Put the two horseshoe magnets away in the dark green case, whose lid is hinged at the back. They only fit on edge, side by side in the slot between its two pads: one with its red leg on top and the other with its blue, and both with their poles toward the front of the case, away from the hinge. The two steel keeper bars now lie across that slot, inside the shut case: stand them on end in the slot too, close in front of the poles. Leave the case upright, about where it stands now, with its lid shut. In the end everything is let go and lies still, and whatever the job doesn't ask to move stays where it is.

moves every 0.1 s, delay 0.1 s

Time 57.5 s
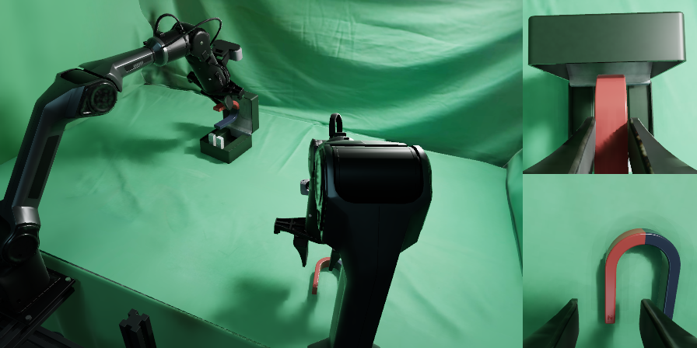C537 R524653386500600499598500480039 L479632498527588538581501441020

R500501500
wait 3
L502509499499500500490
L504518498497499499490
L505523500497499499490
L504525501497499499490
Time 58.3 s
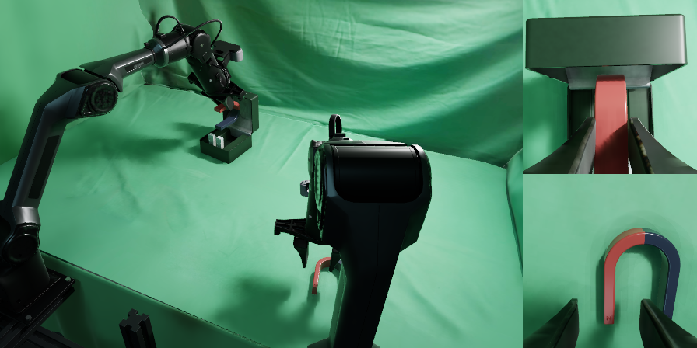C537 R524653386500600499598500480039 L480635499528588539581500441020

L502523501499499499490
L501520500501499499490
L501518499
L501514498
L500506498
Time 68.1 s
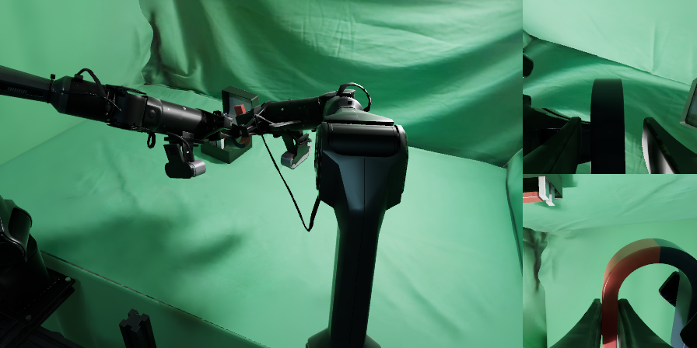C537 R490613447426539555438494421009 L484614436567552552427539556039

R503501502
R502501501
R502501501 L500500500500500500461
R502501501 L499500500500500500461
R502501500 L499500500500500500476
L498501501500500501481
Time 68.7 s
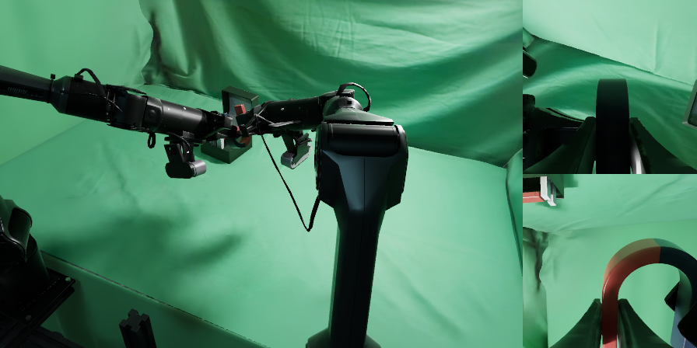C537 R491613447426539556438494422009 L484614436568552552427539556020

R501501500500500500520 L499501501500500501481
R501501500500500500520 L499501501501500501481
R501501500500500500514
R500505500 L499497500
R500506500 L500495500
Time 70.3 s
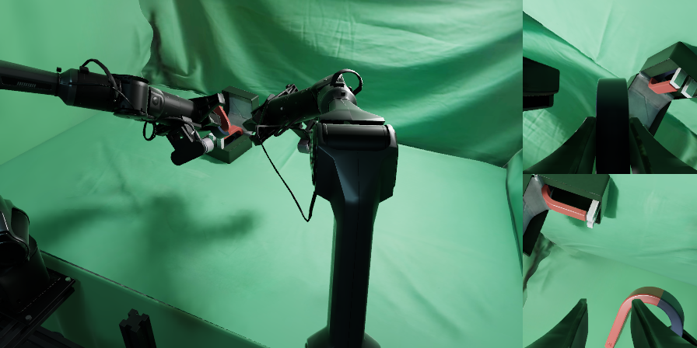C537 R494623459440557556457536417027 L473618453547560565419558505020

R498514512504497490500 L482510544476460481490
R499504507503499494500 L484510542477460480490
R500500505503500497500 L487511540478461479490
R500500504502500497500 L489510539478461478490
R499500503502499498500 L493510537479461477490
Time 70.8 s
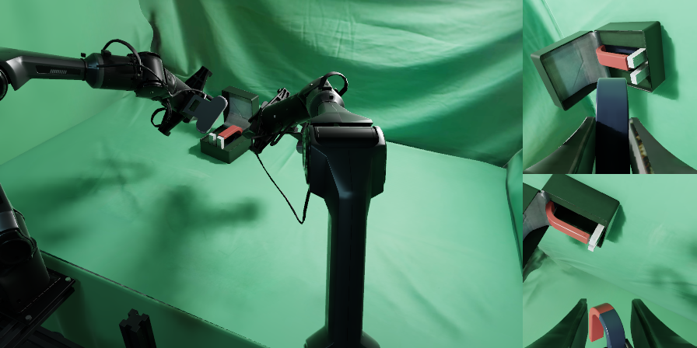C537 R494626461443560556461540417027 L465622471525571566450568446020

R499500503 L496510536480461476490
R499501502 L499511534480462475490
R499501502 L502511533480462474490
L505510531480463473490
L509510530481463473490
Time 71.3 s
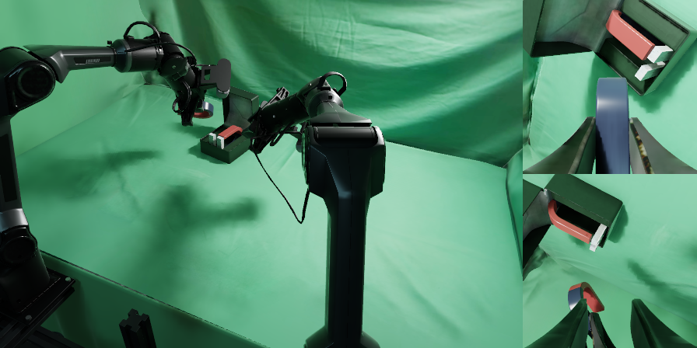C537 R493626462443560556462542417027 L464625484515580558504558419020

L513509528481464472490
L517509528481464471490
L522508527481466470490
L526507526481467469490
L524506519484474474490
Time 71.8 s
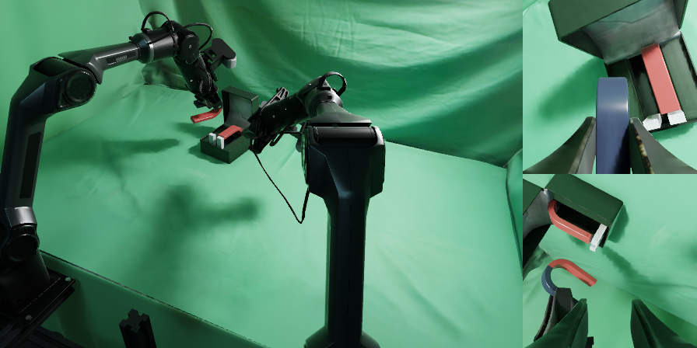C537 R493626462443560556463542417027 L470630497519587546562526426020

L521504513487480479490
L513501506492489487490
L508498503496495492490
L505497501499498495490
L504497501500499496490
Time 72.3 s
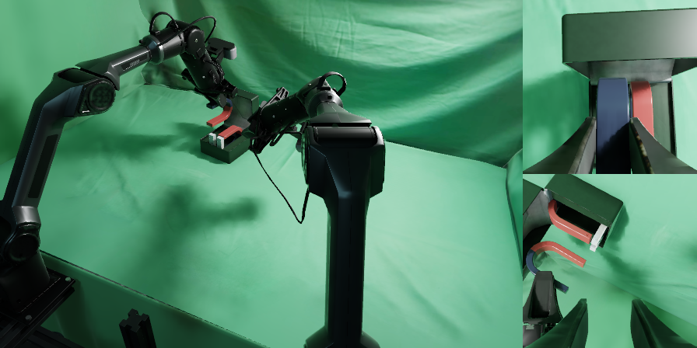C537 R493626462443560556463542417027 L475632501526589539580503440020

L504497501500499496490
L504497501500500497490
L504497502
L503497502
L502497502
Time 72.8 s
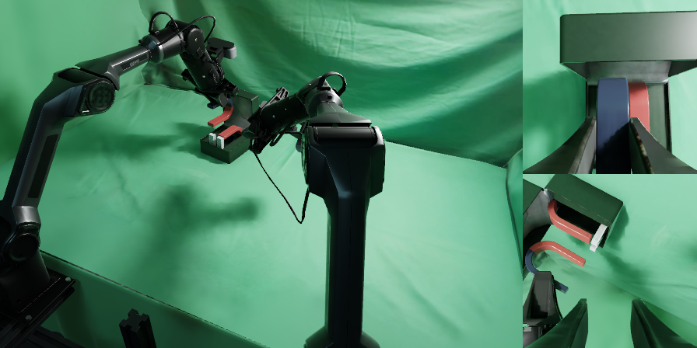C537 R493626462443560556463542417027 L475632501527588538581501441020

L502499502
L501499501
hold
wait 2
L500505501501500501490
L500510501
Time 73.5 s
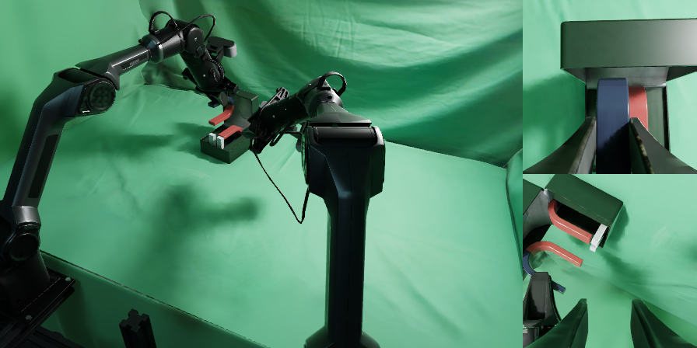C537 R493626462443560556463542417027 L476631501528588539581501441020

L504515500502501501490
L508519498502502501490
L508519498
L507519498502501500490
L504519497501500499490
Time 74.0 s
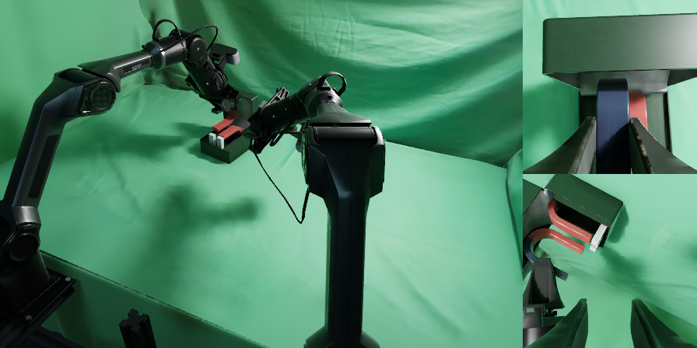C537 R493626462443560556463542417027 L478636502530586541580501440020

L502518497
L501511497500499500490
L501505497
L500503496
L500502496
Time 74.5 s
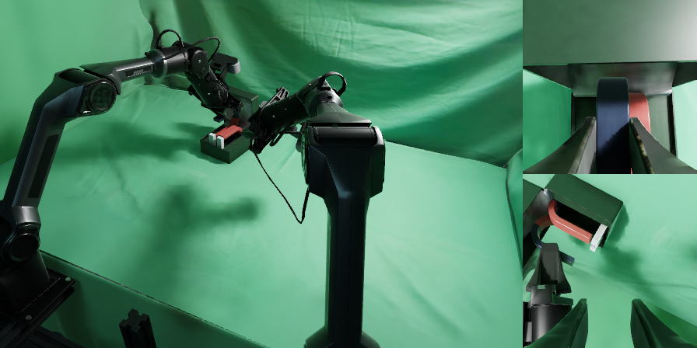C537 R493626462443560556463542417027 L478642502530586542581500441020

L500501495
L500500496
L500500496
L501499496
L501498497
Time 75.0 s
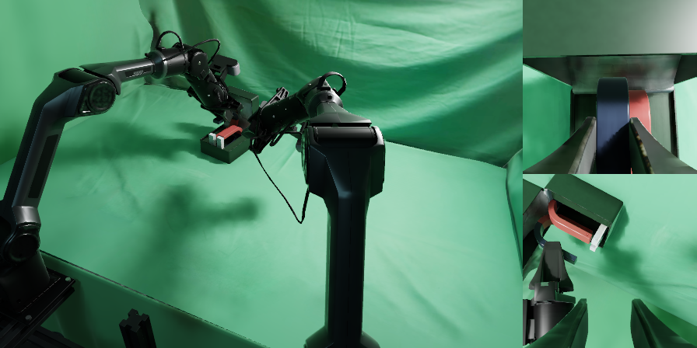C537 R493626462443560556463542417027 L478643501530586541581501441020

L502498498
L502499499
L502499499
L501499499
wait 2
L500501499
L500503499
L500507499
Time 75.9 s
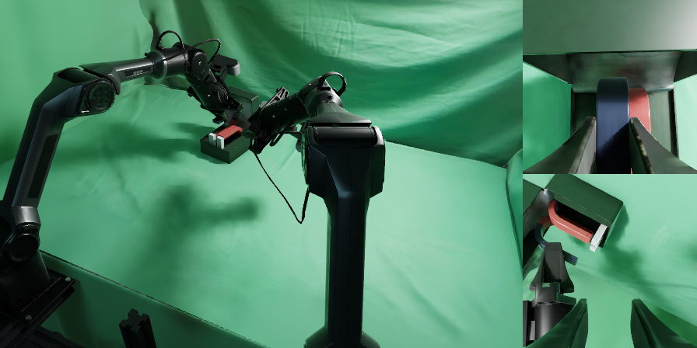C537 R493626462443560556463542417027 L478642501529586542581501441020

L499511499
L499515499
L499519499
L497516501500499500490
L496513503
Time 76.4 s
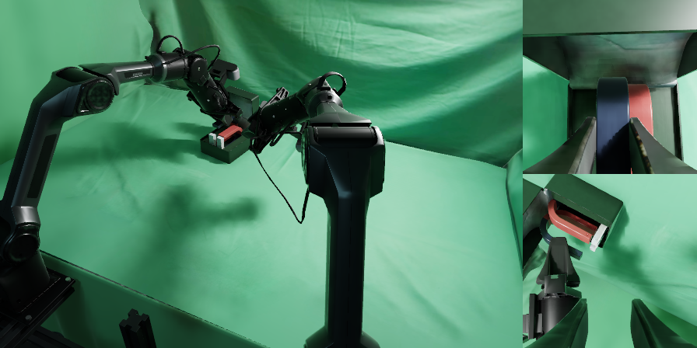C537 R493626462443560556463542417027 L478646501530586542580501440020

L496509503
L497506502
L497505502
L496505503
L497504502
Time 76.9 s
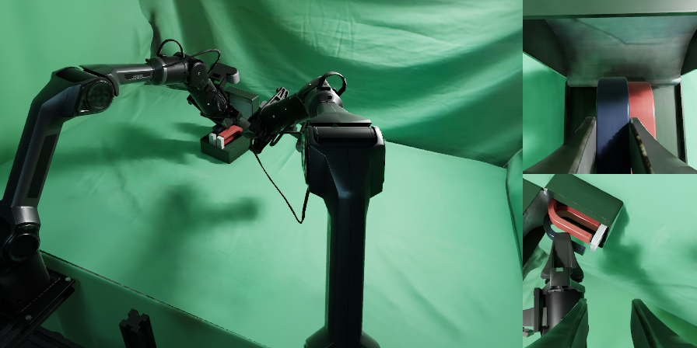C537 R493626462443560556463542417027 L478647500530586542580501441020

L497504502
L497504502
L497504502
L497503502
L497502502
L498502502
L498502502
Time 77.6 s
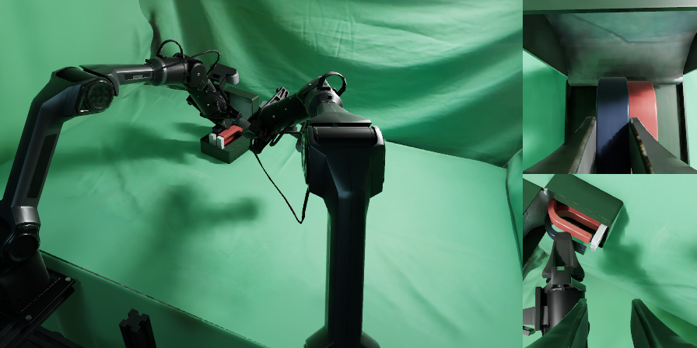C537 R493626462443560556463542417027 L477648501530586542581501441020

L498501501
L499501501
hold
L500501500500500500515
L500501500500500500515
L499497498500500501512
L498495494
L498489488
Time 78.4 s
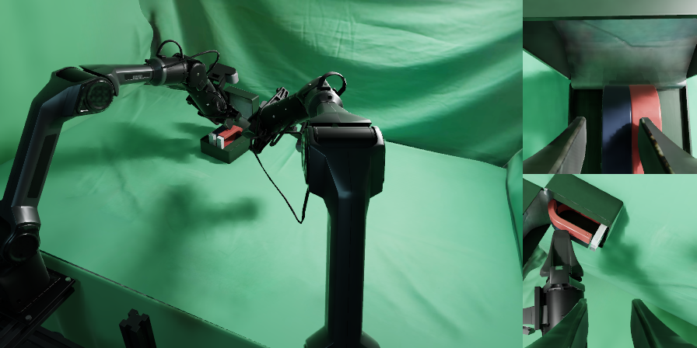C537 R493626462443560556463542417027 L477647501530585543581501441034

L498484483498501501500
L493480479497501502500
L489479477497501502500
L488484479496500503500
L490490482496500503500
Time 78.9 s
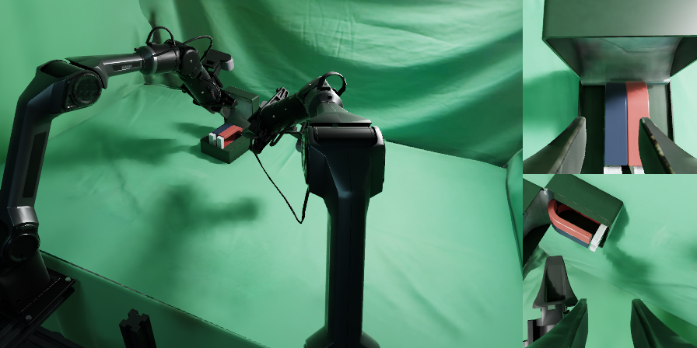C537 R493626462443560556463542417027 L475637498531583545581501442034

L494499486496501503500
L497506489496501503500
L499509490496501503500
L499509491496501503500
L499509491496501503500
L499509491496501503500
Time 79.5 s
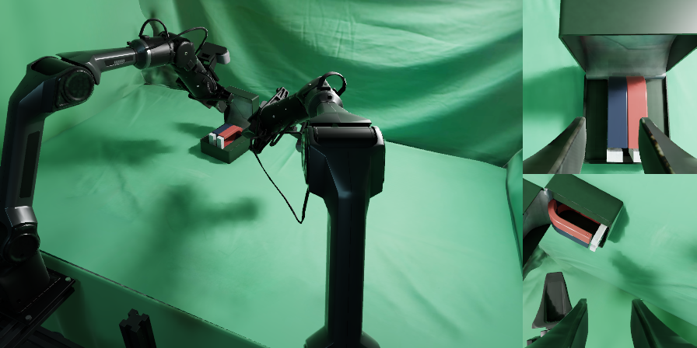C537 R493626462443560556463542417027 L473633497531584545581501442034

L499508492497501502500
L500505495
L501502497
hold
hold
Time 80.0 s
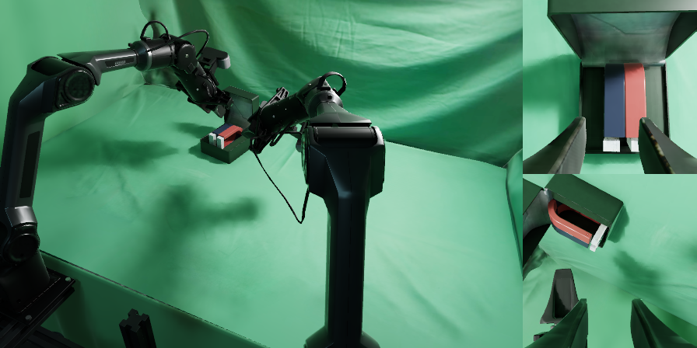C537 R493626462443560556463542417027 L473635494529586542581501441034

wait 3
L507488509505500497500
L514476517509500494500
L526458530515501489500
L535447540520501485500
L541462548520501485500
L545480552519501487500
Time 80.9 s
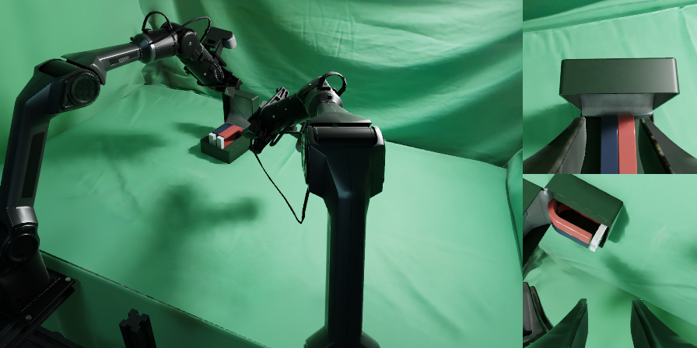C537 R493626462443560556463542417027 L481622504539574554580501441034

L535509542510501493500
L523529531503500497500
L513533517498500501500
L507528508496500502500
L497514496494500503500
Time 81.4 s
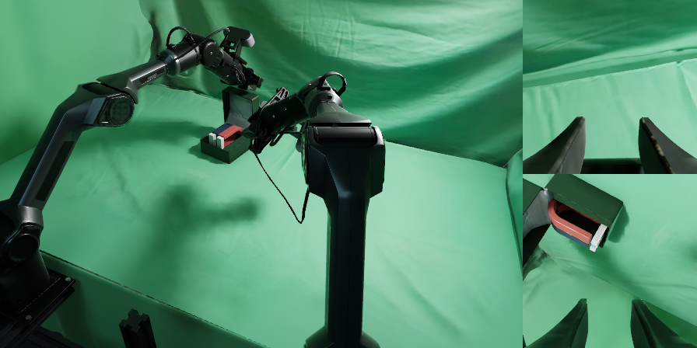C537 R493626462443560556463542417027 L494630517545567559580500440034

L491503487493499503500
L483504477490499506500
L478506470488499508500
L476511466486500510500
L475516465484500512500
